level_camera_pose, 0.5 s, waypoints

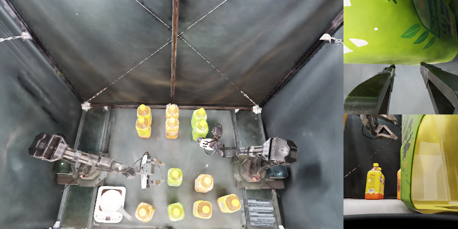R 195 1183 395, -47 66 58, 82 57 1, 26. L -24 1026 166, 88 47 0, 0 -1 100, 69. Camera 1251, 2 90 43, 100 -2 0
R549796349453566558582557501026 L494757292588547500500499600069

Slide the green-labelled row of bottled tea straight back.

R550796351455566560582558499026 L494757291588548501500499600069
